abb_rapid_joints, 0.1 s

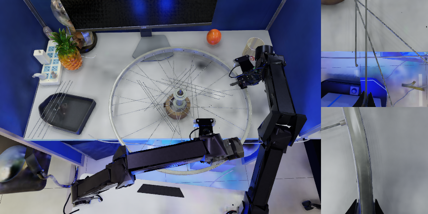R joints -3 136 125 -63 -9 -28, 530 -303 53, 25 13 -96, 45 -89 -1, 13. L joints -73 135 129 -78 -26 -77, 226 -127 96, 41 5 -91, 12 -99 0, 1. Camera 12 -14 886, 40 7 -91, 11 -99 -2
T_ROB_R: MoveAbsJ [-3.0,135.9,125.0,-62.5,-9.4,-28.3], vmax, fine, tool0;
T_ROB_R: g_MoveTo 12.6;
T_ROB_L: MoveAbsJ [-72.8,134.9,128.6,-78.1,-26.2,-76.9], vmax, fine, tool0;
T_ROB_L: g_MoveTo 0.9;

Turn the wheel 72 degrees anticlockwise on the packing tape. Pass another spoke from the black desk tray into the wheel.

T_ROB_R: g_MoveTo 0.0;
T_ROB_L: MoveAbsJ [-71.2,136.6,130.5,-77.5,-28.2,-74.8], vmax, fine, tool0;
T_ROB_L: g_MoveTo 0.0;
